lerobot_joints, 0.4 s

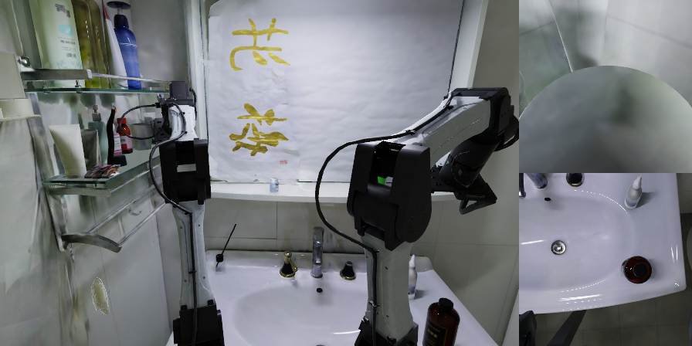R joints -54 78 97 -91 -21 -48, 194 -326 419, 46 -1 -89, -6 -100 -1, 98. L joints 19 118 138 -44 -21 -9, 512 406 528, 69 62 -37, 67 -74 0, 62. Camera -402 19 665, 96 7 -28, 7 -100 -1
{"right_j1.pos": -54.3, "right_j2.pos": 78.2, "right_j3.pos": 96.8, "right_j4.pos": -91.3, "right_j5.pos": -21.5, "right_j6.pos": -47.8, "right_grip.pos": 100, "left_j1.pos": 19.2, "left_j2.pos": 117.9, "left_j3.pos": 138.2, "left_j4.pos": -43.8, "left_j5.pos": -21.1, "left_j6.pos": -8.8, "left_grip.pos": 63}

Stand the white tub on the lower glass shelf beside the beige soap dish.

{"right_j1.pos": -54.3, "right_j2.pos": 78.2, "right_j3.pos": 96.8, "right_j4.pos": -91.3, "right_j5.pos": -21.5, "right_j6.pos": -47.8, "right_grip.pos": 100, "left_j1.pos": 19.2, "left_j2.pos": 117.4, "left_j3.pos": 137.2, "left_j4.pos": -44.0, "left_j5.pos": -20.8, "left_j6.pos": -8.8, "left_grip.pos": 22}
